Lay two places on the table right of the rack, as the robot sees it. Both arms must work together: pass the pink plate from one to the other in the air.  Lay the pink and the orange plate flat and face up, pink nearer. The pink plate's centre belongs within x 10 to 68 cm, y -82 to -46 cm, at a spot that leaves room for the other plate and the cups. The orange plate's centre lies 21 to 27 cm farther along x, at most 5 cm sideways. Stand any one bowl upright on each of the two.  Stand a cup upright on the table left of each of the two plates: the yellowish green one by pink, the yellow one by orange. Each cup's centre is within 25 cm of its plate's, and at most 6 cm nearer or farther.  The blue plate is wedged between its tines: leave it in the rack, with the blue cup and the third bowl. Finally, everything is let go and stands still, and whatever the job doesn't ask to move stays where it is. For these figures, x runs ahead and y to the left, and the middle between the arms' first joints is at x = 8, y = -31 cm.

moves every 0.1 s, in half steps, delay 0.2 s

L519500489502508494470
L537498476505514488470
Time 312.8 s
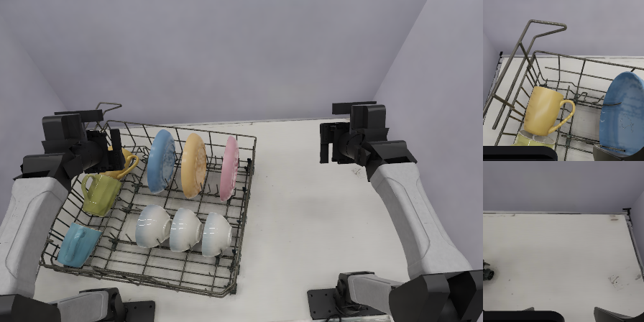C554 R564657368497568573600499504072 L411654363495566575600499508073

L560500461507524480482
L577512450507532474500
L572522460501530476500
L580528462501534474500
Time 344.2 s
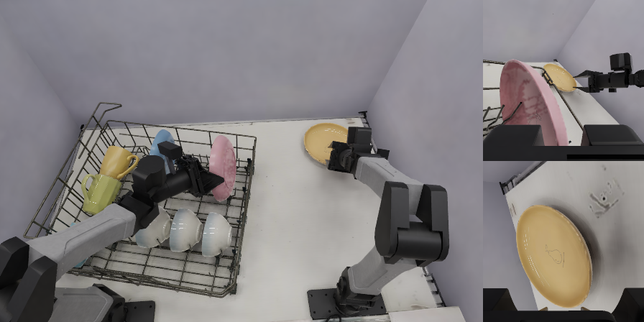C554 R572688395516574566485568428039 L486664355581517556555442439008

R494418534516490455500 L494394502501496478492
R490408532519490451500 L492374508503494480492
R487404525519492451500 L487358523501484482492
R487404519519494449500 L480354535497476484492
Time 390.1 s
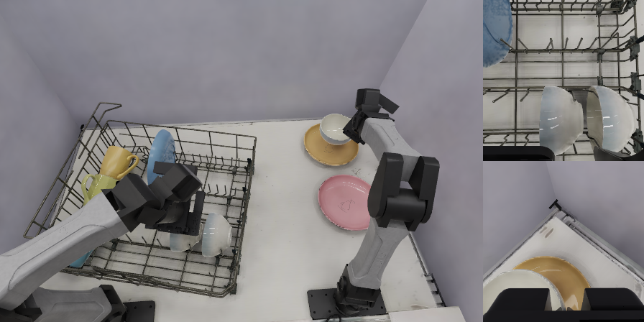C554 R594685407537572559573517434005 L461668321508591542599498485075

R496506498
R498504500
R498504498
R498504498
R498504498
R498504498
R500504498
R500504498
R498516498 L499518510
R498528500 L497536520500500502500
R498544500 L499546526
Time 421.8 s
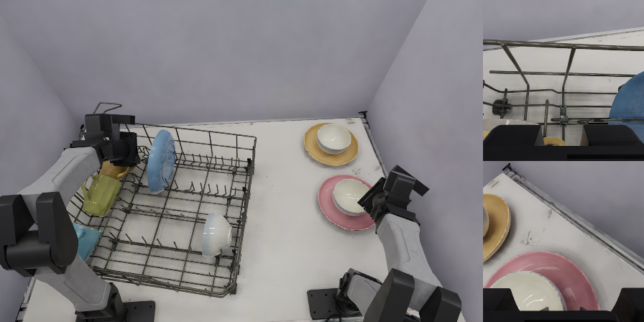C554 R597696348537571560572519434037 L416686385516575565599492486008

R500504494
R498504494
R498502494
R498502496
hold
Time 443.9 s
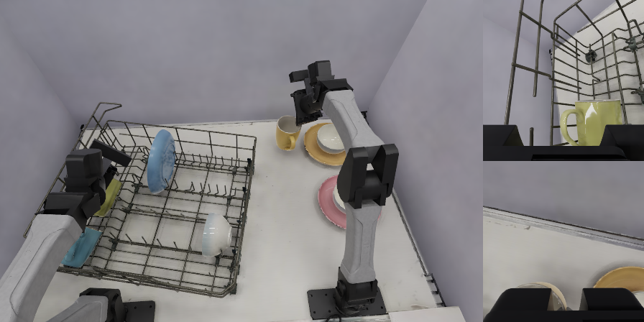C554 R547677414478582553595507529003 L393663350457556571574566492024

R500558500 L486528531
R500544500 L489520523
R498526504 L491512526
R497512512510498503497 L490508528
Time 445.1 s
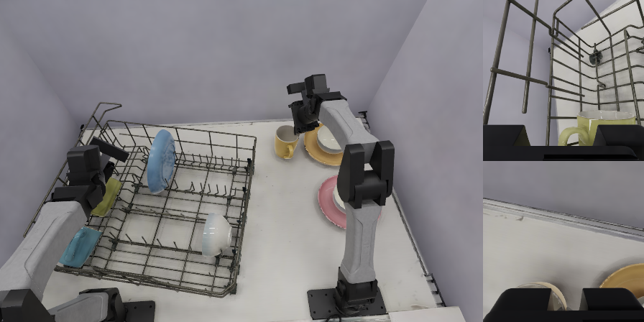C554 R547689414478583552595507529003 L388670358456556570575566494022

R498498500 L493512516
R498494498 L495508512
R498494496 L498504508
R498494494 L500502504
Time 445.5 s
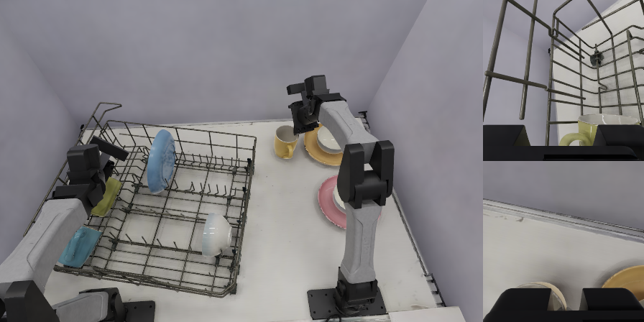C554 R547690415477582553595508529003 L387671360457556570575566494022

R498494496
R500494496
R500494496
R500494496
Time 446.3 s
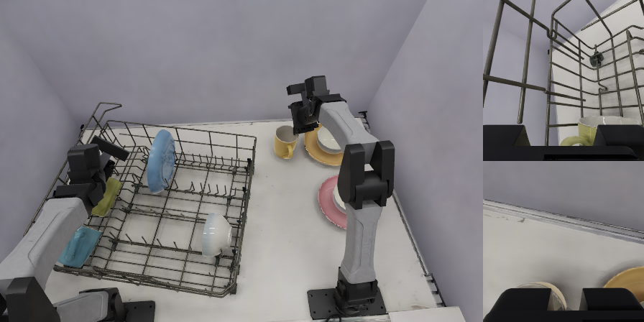C554 R547690414477581553595508530003 L387672361457556571575566493022

R500496500
hold
hold
hold
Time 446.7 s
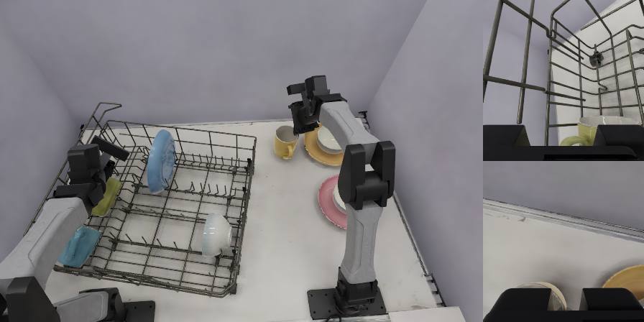C554 R547689414477582553595508530003 L387672361457556571574566493022

R502500502500502500527 L500500500500498500478
R502500502500502500527 L500500500500498500478
R502500502500500500523 L500498500502498500490
R502506502 L504498502502500498492
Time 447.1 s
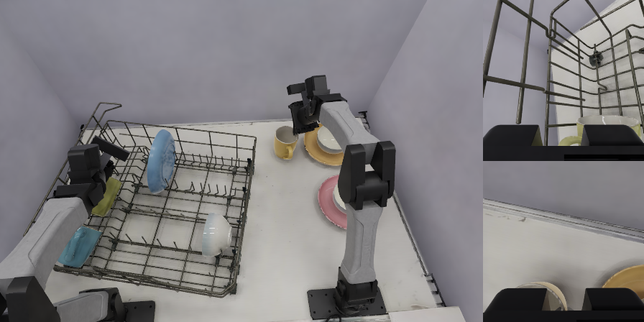C554 R547688414476581553595508530028 L386672360456556570574567492008

R502514502 L504500502502500498492
R502514502 L504500502502500498492
R502514502
R502514502
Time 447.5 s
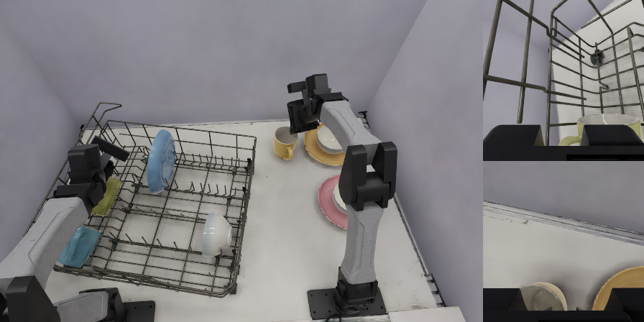C554 R547687414476580554595508530029 L386672360456556570574567492008

R502514502
R502514502
R502516500
R502516498
R502514498
R502508498
R502504498
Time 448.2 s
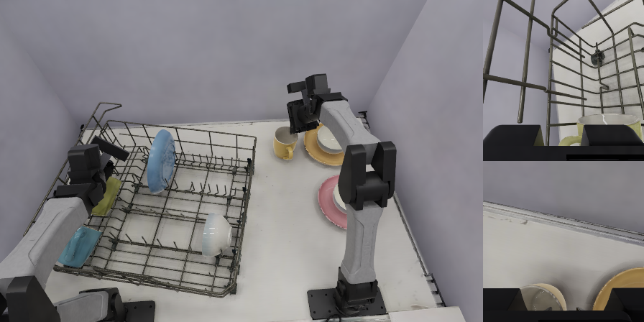C554 R546688414476581553595508530029 L386672360456556570574567493008

hold
hold
R502488494500502498521 L502492500
R504478492500500498521 L504486500
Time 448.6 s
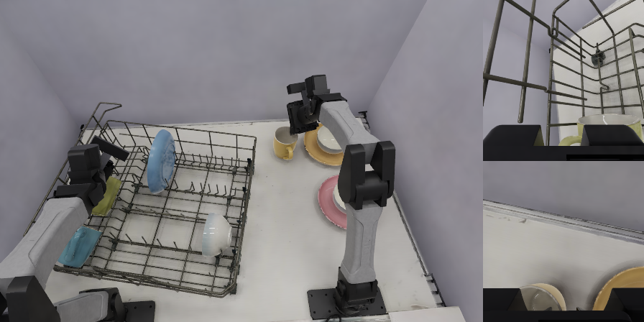C554 R547689414476581553595508530029 L386672360456556570574567494008

R507460486500500500511 L506474502
R507442482 L510464503
R499430478502498504500 L516446503
R492422471502496506500 L520428505
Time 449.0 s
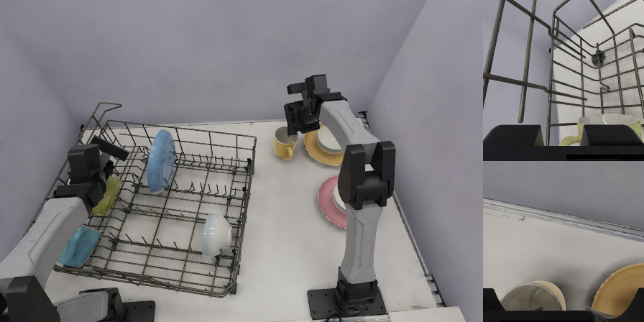C554 R547688413477582552595508530049 L387671360456557570575566494008

R470416456501490514500 L524410505
R451412445501486522500 L526400503
R451420451501486520500 L518416499502500506492
R443430443499484524500 L510424495502498508492
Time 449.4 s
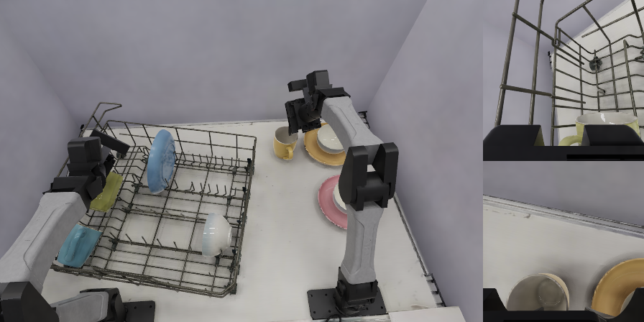C554 R546682409474583549594511531049 L392664361459558570577564492008

R431440434492482528500 L507430488499498510492
R422442424490480532500 L509426488499500512492
R439452437493484524500 L502434492503498512492
R440452433491484526500 L508426492507502512492
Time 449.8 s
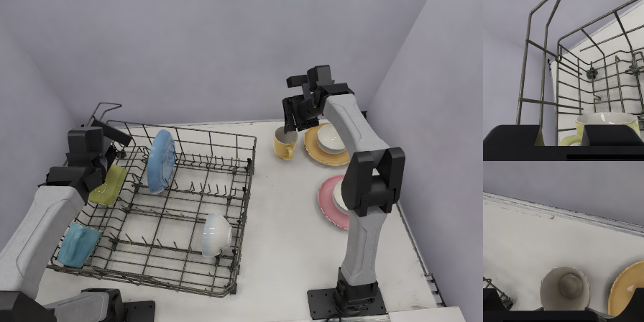C554 R538675404462580546590521538049 L396657361461559571578562491008

R438450431489484525500 L517420489507504510492
R430448420486482529500 L529404486511508511492
R444454431489486523500 L517408489513506511492
R442450429489484525500 L519404481516506509492
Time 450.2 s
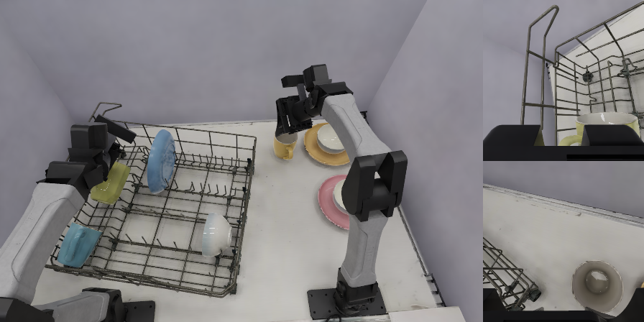C554 R530671397451578539585531543049 L401652361464559573577562488008

R440446429489484525500 L524400471518508509492
R432444422486482527500 L536388466520512509492
R446450433489486523500 L526400471520508509492
R442448433487486523500 L524404469524506507492
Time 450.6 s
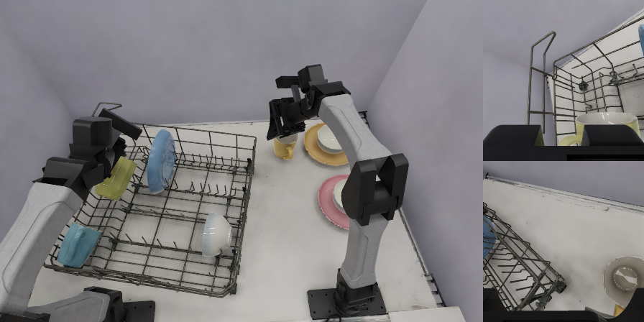C554 R522666390442575531578542546049 L409644360471556577577562484008

R440444431487484525500 L528410465526504507492
R430440426484482527500 L542408460528506508492
R443442439489486523500 L528414467526504507492
R437438442489484523500 L533428476530502502492
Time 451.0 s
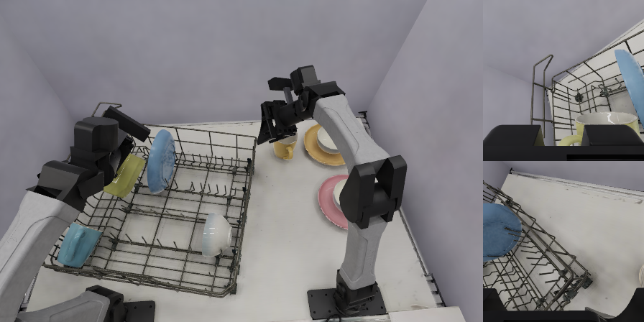C554 R514663382433571521571552548049 L417637356476550583575564484008

R433436446489482525500 L543444480532502498492
R421434444488480527500 L559452481538502496492
R409452441483476527500 L563472487539502490492
R407470443477476523500 L556484493539500486492
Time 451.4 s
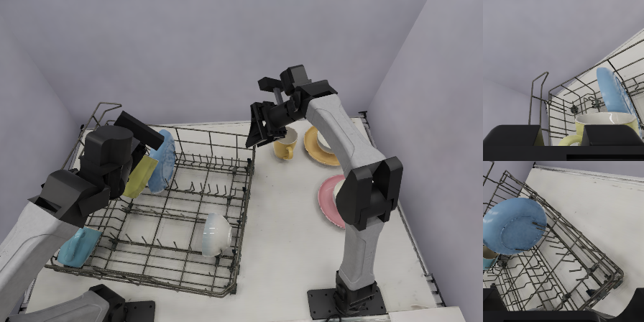C554 R504656376425565513561560551049 L429633353484542589575564483008

R411482449475476521500 L548486497537498484492
R438488461479484515500 L530472500533494486492
R448488463481486515500 L524464501531494484492
R456484468483486513500 L516462501531494484492
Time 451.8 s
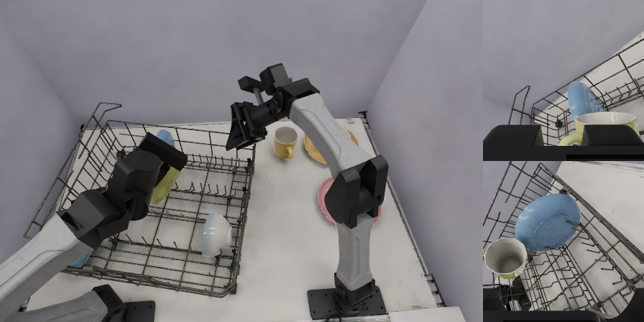C554 R490654370419559499549569553049 L441640351493536593577562482008

R453484471487486513500 L516470499527496485492
R459488474487488511500 L514474497523496487492
R464492470487488509500 L508468498523496487492
R475488479489492509500 L500460500521494489492
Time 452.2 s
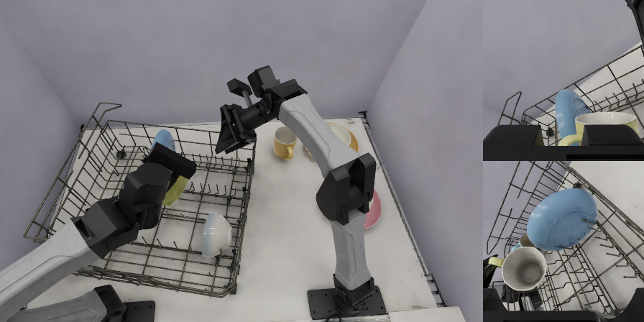C554 R484654367417555491543574552049 L446643350496530595579559484008

R479488483492494508500 L496458500521494491492
R483488483492494508500 L496458500519494491492
R479490483494492508500 L498462498519496491492
R475492481492492508500 L498466498517496491492
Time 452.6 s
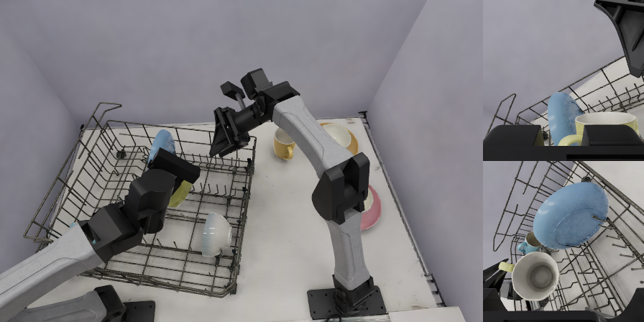C554 R481653365416553488541576551049 L448644350499528596581556485008

R475494481492492508500 L500466498517496491492
R481492483492494506500 L496462500516494493492
R487490487494494506500 L494458500516494493492
R491488489496496506500 L488456501516492495492
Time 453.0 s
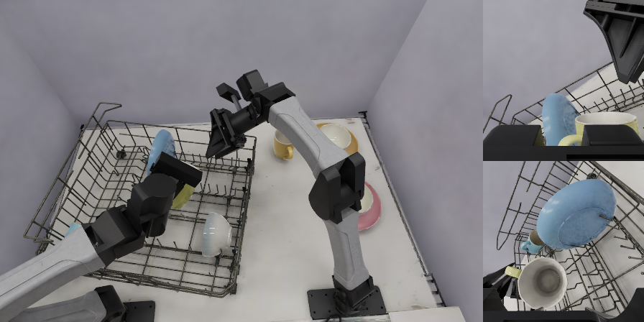C554 R478654363416552484538578550049 L450646349501527596582555484008

R493490490496496506500 L486456501514492495492
R495492488496496504500 L486456499514492495492
R495492488496498504500 L486456499514492495492
R495492490 L488460499512494497492
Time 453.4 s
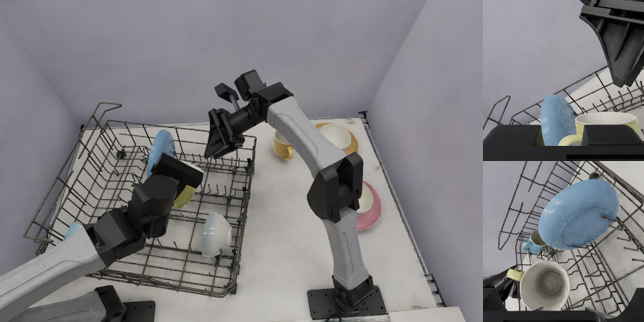C554 R478654364416551483537578550049 L450646350501526597582555485008

R496494492 L492468502510496499492
R498496496 L496480502
L500488502
L502492500
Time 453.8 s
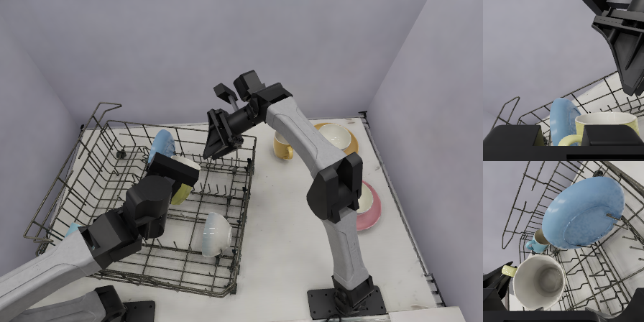C554 R477653362415550482536579549049 L449642349498521598584554490008

L504494500
L504494500
L502494500
hold
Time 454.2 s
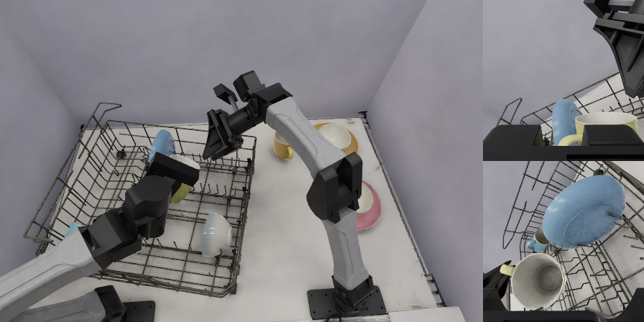C554 R477653362415550481536580548049 L449641349498520598583555491008

R502496502
R502496500
R502496500
R502494500
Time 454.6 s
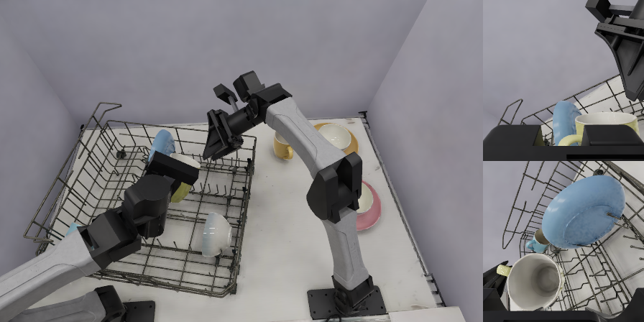C554 R477653362415550481536580548049 L449640350498519598584554491008

R502492500
R502492500
R498490500506500496500
R494488502508502492500
R486486501513504485500
R478492501515504479500
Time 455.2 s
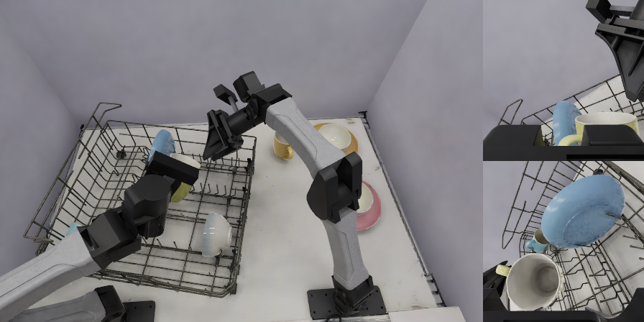C554 R477652362415550482536579549049 L449640350498519598584554491008

R470518498507504478500
R466552500497504478500
R480574503487506477500
R479578509487506481500
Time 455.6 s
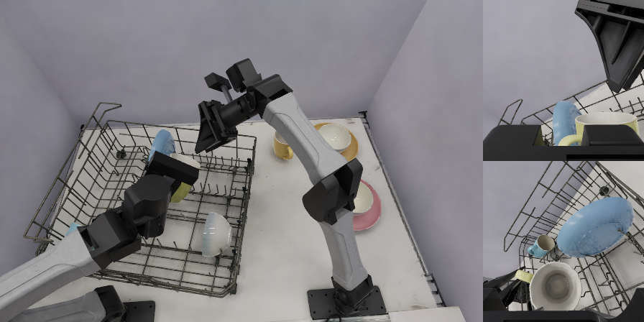C554 R472645361416553489537571559049 L449640350498520598584554491008

R481566509491506485500
R477558509493506488500
R479550509495504490500
R477544509496502494500
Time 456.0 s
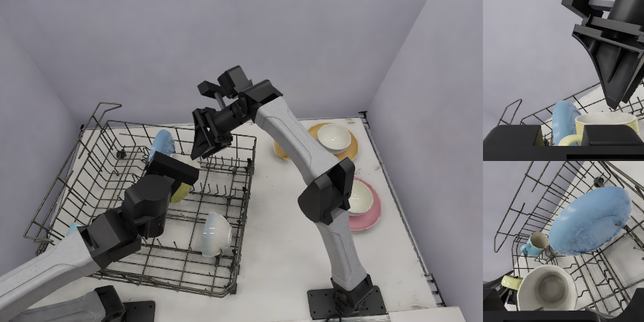C554 R470651361419557488542572556049 L449641350499520598583554490008

R479548511496502494500
R479552511494504492500
R477554509494504492500
R477552509494502492500
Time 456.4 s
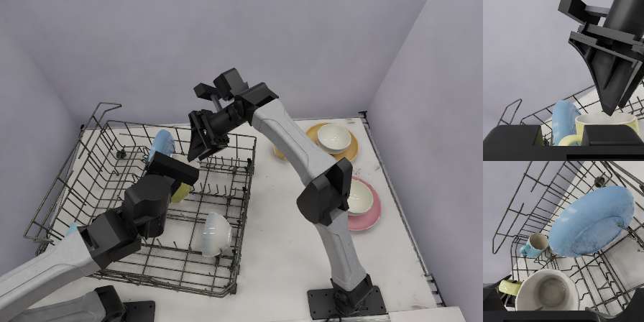C554 R468652360419557488542571556049 L449641349499520598583554490008

R481550509494502492500
R485544511494502492500
R489542513496504492500
R491542514496504492500
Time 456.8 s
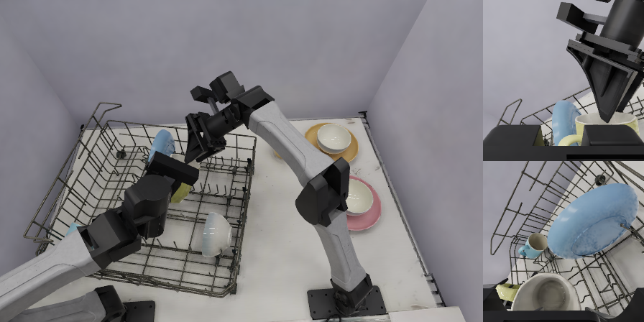C554 R466653360419557488542572556049 L449641349499520598583554490008

R491538512496502494500
R491540510496502494500
R494538508494502494500
R496530506496502494500
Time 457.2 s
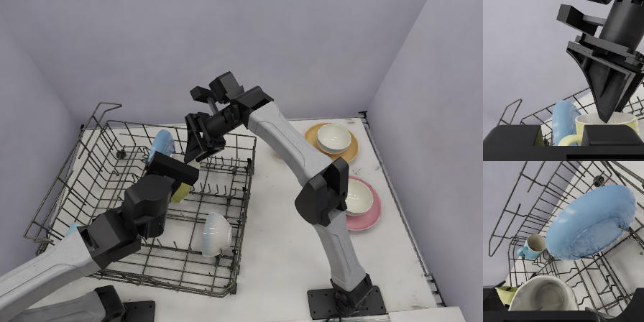C554 R465654361419558488543571556049 L449641349499520598583554490008

R500518502
hold
R500496498
R500492498
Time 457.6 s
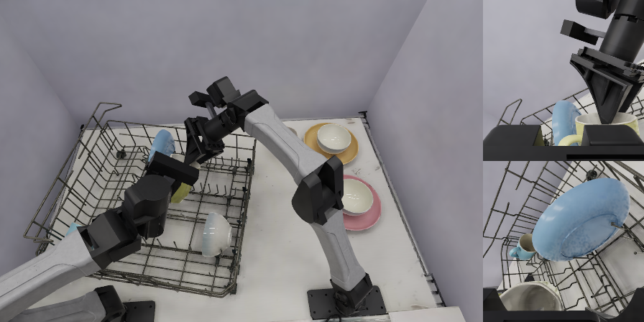C554 R465659361421560488546571554049 L449641349499520598583554490008

R500490498
R500490498
R500490498
R500492498
R500490498
R500492500
R502492500
R502492500500500502460
R502492500500500502460
R502492500500500502464
